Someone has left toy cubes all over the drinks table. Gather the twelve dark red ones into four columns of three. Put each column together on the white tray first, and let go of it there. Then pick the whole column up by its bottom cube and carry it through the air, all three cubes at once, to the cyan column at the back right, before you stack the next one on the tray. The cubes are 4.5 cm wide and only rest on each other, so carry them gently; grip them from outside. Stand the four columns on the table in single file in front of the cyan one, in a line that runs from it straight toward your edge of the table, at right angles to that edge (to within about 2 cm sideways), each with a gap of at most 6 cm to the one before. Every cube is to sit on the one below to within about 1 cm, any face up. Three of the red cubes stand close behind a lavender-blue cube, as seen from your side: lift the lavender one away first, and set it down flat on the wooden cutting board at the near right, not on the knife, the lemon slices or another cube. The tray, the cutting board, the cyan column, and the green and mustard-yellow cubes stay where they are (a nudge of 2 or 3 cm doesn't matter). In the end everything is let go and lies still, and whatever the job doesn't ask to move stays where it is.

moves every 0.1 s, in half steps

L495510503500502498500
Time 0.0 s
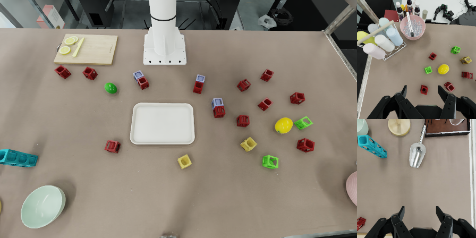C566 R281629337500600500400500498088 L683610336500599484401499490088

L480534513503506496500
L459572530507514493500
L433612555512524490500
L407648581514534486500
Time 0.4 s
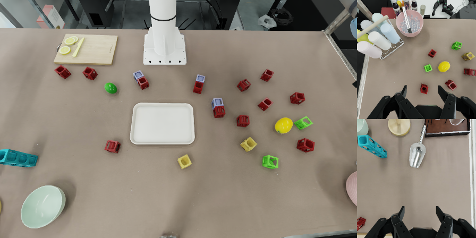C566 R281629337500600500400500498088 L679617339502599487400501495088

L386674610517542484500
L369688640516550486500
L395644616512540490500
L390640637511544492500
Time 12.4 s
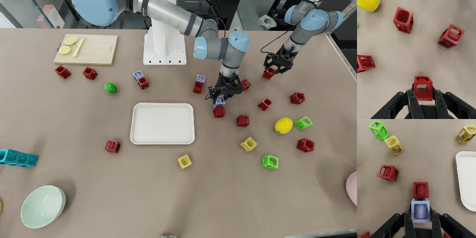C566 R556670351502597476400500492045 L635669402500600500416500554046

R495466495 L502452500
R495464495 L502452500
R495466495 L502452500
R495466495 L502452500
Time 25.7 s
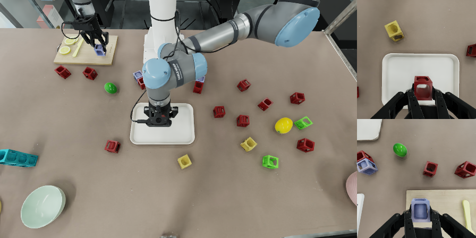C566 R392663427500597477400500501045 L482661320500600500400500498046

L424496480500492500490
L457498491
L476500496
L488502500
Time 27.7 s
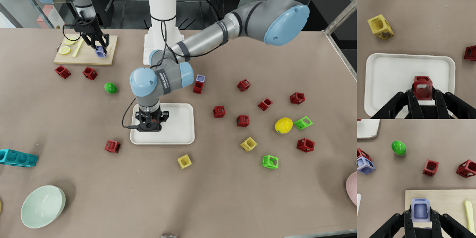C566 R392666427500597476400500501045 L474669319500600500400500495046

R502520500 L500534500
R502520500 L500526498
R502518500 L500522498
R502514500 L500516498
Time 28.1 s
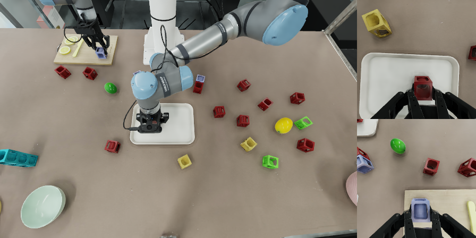C566 R392669427500597476400500501045 L474672318500600500400500495046

R502510498 L500510500
R502506498500500500516 L500506500500498500516
R502504498500500500516 L500504500500498500516
R504502501500500500516 L500502500500498500516
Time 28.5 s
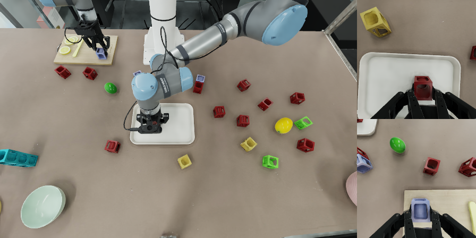C566 R392670427499597476400500501046 L474673318500600500400500495046

R504500501500500498516 L500500500500498500516
R502500500500500498515 L500500500500500500516
hold
hold
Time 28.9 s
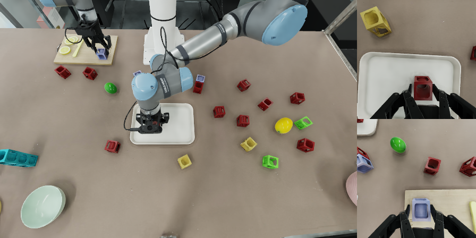C566 R392670427500597477400500501061 L474673318500600500400500494061

hold
hold
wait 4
R502488500 L500488500
R502478500 L500476500
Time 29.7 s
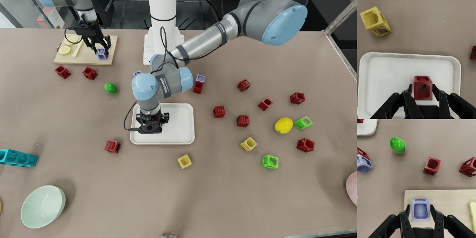C566 R392670427500597477400500501061 L474673319500600500400500495061

R502466500500500500510 L500466500500500500511
R502458500500500500510 L502458498500500500511
R502454500500500500510 L505456497500498500511
R502452500500500500510 L507456497500498500511
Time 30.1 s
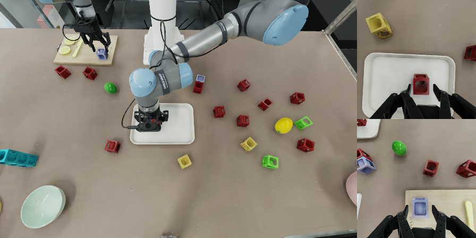C566 R392665427500597477400500500071 L474668319500600500400500495070

R502450500 L507454497500498500505
R502450498 L507454497
R511454496 L514458500
R518458491 L522460501
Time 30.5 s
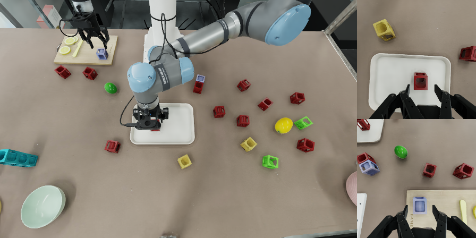C566 R392660427500597476400500500072 L474663319500600500400500495072

R522462485 L530464505
R527464484 L534466505
R529464480 L536468505
R533464481 L538468506
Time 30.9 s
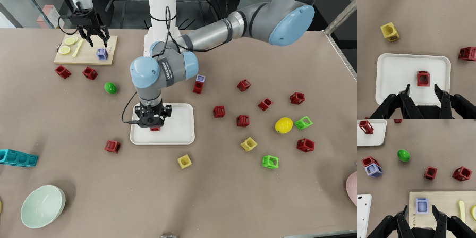C566 R394656425500597476400500500072 L477659320500600500400500495072

R526472486 L530476505
R520480491 L522484501
R513488494 L516490500
R509492497 L510496500
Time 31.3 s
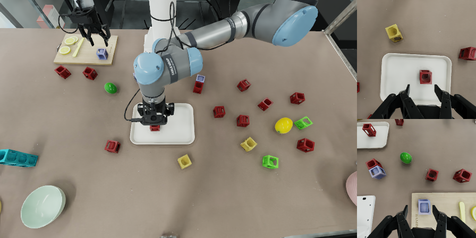C566 R396653424500597476400500500072 L480656320500600500400500495072

R507494497 L509498497
R504496499 L507500497
L507500497
L504500499
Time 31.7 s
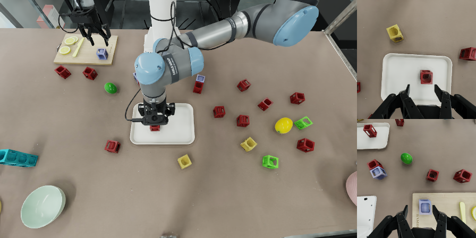C566 R397652424500597477400500500072 L480656320500600500400500494072

hold
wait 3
L516506500
L564520504
L634536510
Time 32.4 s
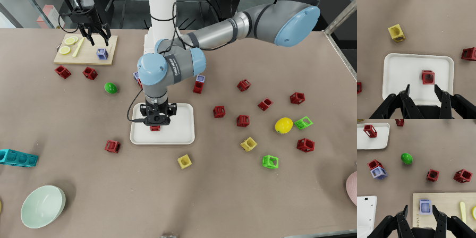C566 R397652424500597477400500501072 L483657320500600500400500494072

L713548524
L781548543500498500500
L735536538
L763522556
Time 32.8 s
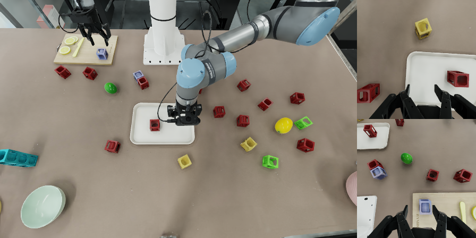C566 R397652424500597477400500501072 L511663324500600501400500493072

L770506571500496500500
L715498561
L717486573
L693476574
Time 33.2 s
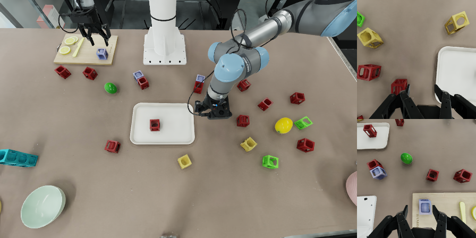C566 R397653424500597477400500500072 L540663331500600501400500492072

L660476565
L612480547
L566486530
L534492515
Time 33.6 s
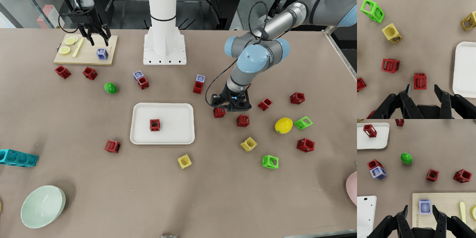C566 R397653424500597477400500500072 L556661338500600501400500492072

L515494508
L504498503
hold
L494500497
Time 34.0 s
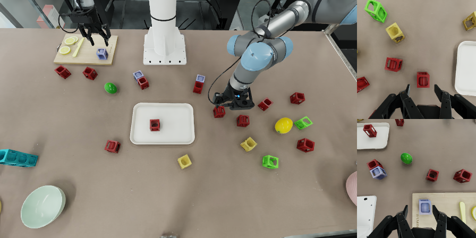C566 R397653424500597477400500500072 L558660339500600500400500492072

L492502497
L494502497
L494502497
L496502497
hold
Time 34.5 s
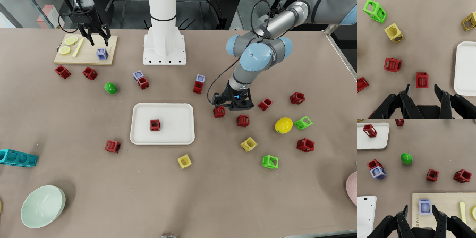C566 R397653424500597477400500500072 L557660338500600500400500492072

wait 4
R502502500
R509510497501496504500
R519520495505490507500
R532534489508482511500
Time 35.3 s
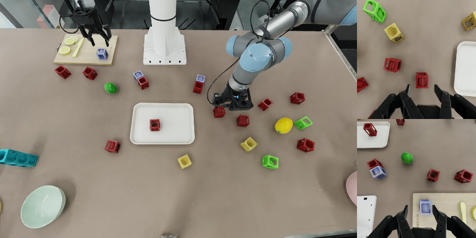C566 R398653424499597477400499499072 L557660338500600501400500492072

R549544481512476514500
R569550470516468515500
R589552457518464515500
R610546442520458513500
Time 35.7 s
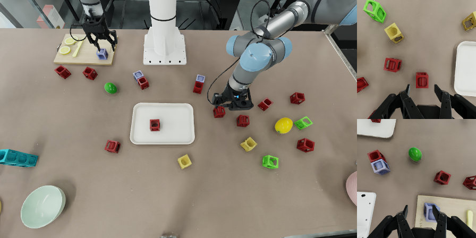C566 R405659421496598483401493487072 L557660338500600501400500492072

R629536424523454510500
R645522409523452506500
R653504396524452502500
R655488388523452497500
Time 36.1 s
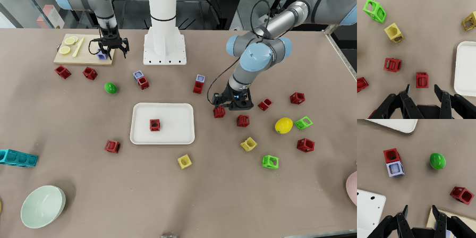C566 R422663411495600491406493467072 L557660338500600501400500492072

R649474387519456495500
R634464393515460492500
R611462406513466492500
R584468428509476493500
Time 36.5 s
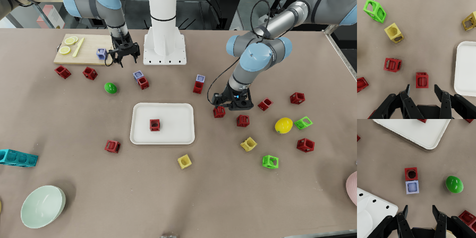C566 R438659398499600498413498451072 L557660338500600501400500492072

R554478452507484495500
R531486472502490498500
R514494486
R507498493
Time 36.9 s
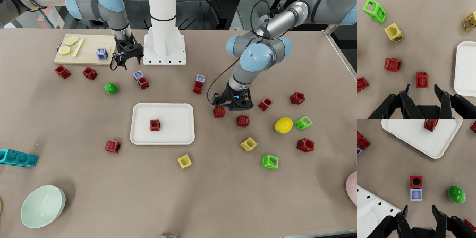C566 R443657394500600500415500447072 L557660338500600500400500492072

R503500496
hold
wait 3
R505508497 L500508500
R511516496 L500516502
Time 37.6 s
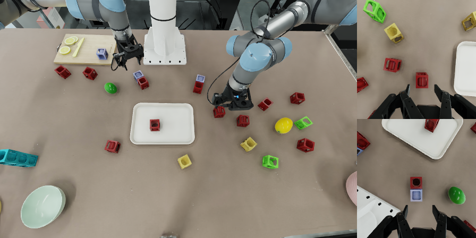C566 R444657393500600500416500446072 L557660338500600500400500492072

R517524493 L500524502
R524528491 L498528502
R526532490 L498530502
R526532488 L498532502
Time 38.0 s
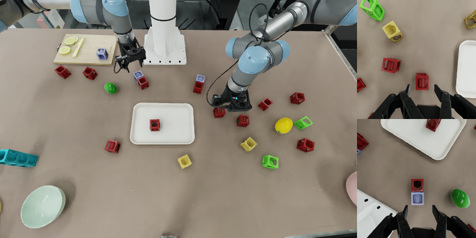C566 R446660392500600500416499446072 L557663338500600500400500492072

R522536491 L496532501
R517538493 L496532501
R513540496 L496532501
R509542497 L496532501
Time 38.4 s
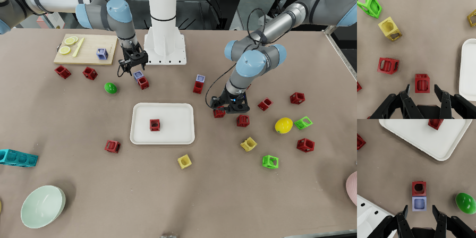C566 R448665391500600500416499446072 L556667338500600500400500492072

R504542499 L496532501
R502542500 L498534502
R502544502 L498534502
R501544504 L500534502
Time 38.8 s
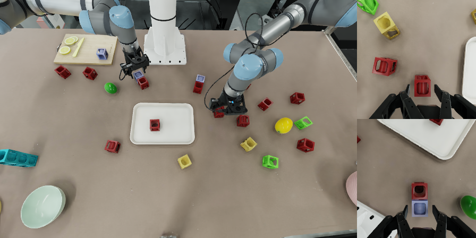C566 R448670390500600500416500446072 L556671338500600500400500492072

R501542504502498498488 L500532502500500500488
R499538504502498500488 L500532502500500500488
R499524504500498500488 L500522502500500500488
R499514504 L500512502
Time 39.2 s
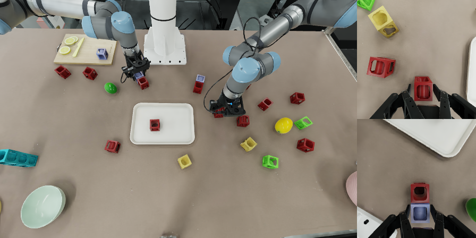C566 R448674391500600500416500446060 L556674338500600500400500492063

R501506504500500500460 L500504502500500500460
R502502502500500500460 L500500500500500500460
R502500502500500498460 L500500500500500500460
R502500502500500498460 L500500500500500500460
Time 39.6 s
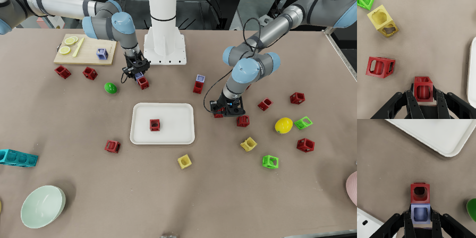C566 R448675391500600500416500446046 L556675338500600500400500492048

R502500502500500498460 L500500500500500500460
R499500504500500500460 L500500502500500500460
R497500504502500500460 L500500502500500500460
R497500504502500500460 L500500502500500500460
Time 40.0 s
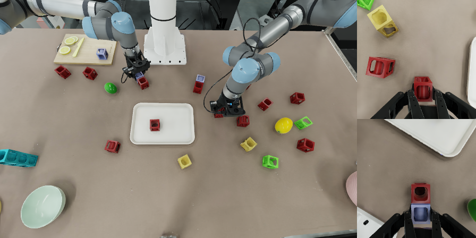C566 R449675391500600500416500446046 L556675338500600500400500492046

hold
hold
hold
hold
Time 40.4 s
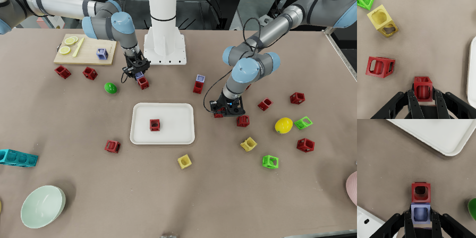C566 R449675391500600501416501446046 L556675338500600500400500492046

R498488498 L500494500
R498476498 L500486500
R501464496 L500480498
R503456496 L500474498
R501452494 L503472496
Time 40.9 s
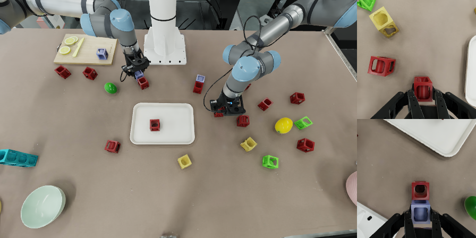C566 R448672392500600501416500446046 L555673339500600500400500492046

R503450494 L503470496
R503448494 L502468498
R503448496 L500468498
R498448498 L500468498
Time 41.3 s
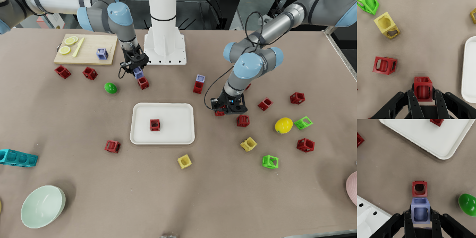C566 R448666391500600501416500446046 L556669339500600500400500492046

R494450501 L500468498
R487454504 L501468496
R481458507 L503468496
R474460508 L503470496
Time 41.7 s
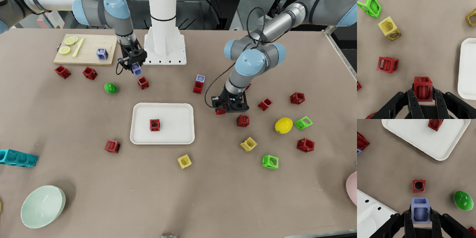C566 R447660392500600501416501446046 L555666339500600500400500492046

R472462510 L502470498
R472464512 L502470498
R470464514 L500468498
R470464514 L500468498
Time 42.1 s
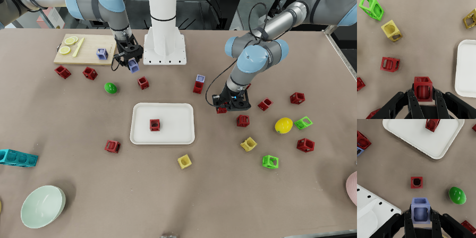C566 R443656394500600501416501446046 L556662339500600500400500492046

R470464514 L501468496
R470464514 L501468496
R470464514 L501468496
R470464514 L501468496
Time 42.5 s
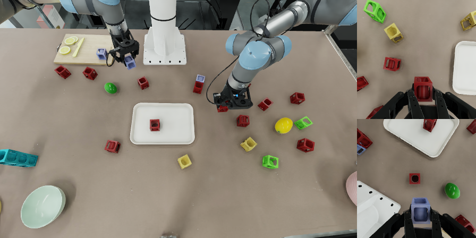C566 R439652396500600501416501446046 L556659339500600500400500492046

R470464514 L500468498
R470464514 L500468498
R470464514 L498468498
R470464514 L498468498
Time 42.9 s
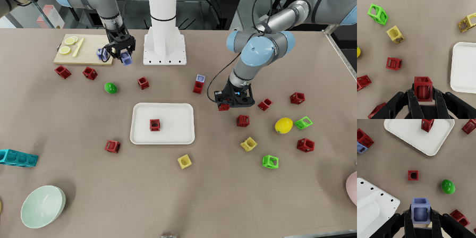C566 R436648397500600501416501446046 L556655339500600500400500492046

R470464514 L499468496
R470464512 L499468496
R470464512 L499466496
R478472509 L499474496
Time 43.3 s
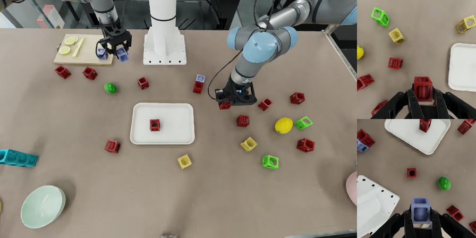C566 R432644399500600501416501446046 L556652339500600500400500492046

R485480506 L498482498
R491488503 L498488498
R496492501 L498492498
R498496500 L499494496
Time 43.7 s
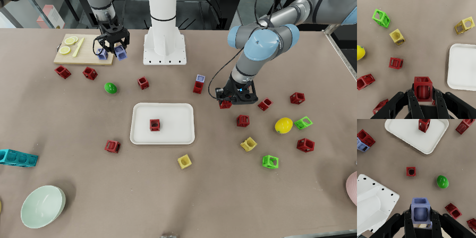C566 R431642400500600501416501446046 L556650339500600500400500492046

L501496496
L501496496
hold
hold
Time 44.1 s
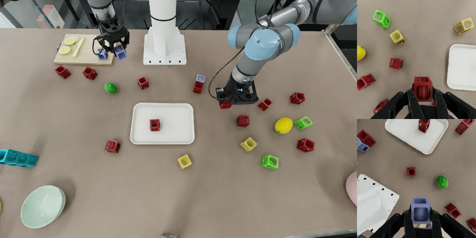C566 R430642400500600500416500446046 L556650338500600500400500492046

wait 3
R495504505500496500490
R475518520500486502490
R443536540500470502490
R407554565500450502490
R370564585500432502490
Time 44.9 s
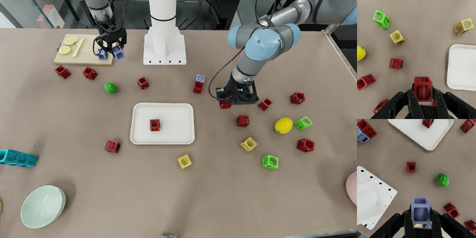C566 R425646404499600500422500437046 L556650338500600500400500492045

R339562599500418502490
R316550606500406502490
R304532602500400500490
R306510590502398500490
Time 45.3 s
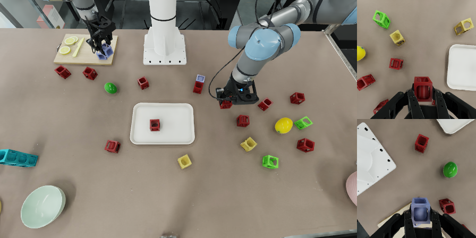C566 R404653416499600500451499413046 L556650338500600500400500492045

R319490574502402498490
R340476557502410498490
R369470539500424498490
R405472524500442498490
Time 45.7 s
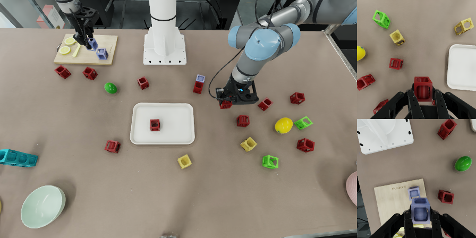C566 R384651424499600500486500401046 L556650338500600500400500492045

R439478513500462498490
R467486507500478498490
R483492504500488500490
R491496503
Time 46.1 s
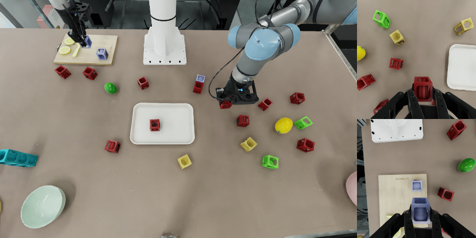C566 R378649425500600500499500400046 L556650338500600500400500492045

R496498501
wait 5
R498510502
R495522503
R491534505
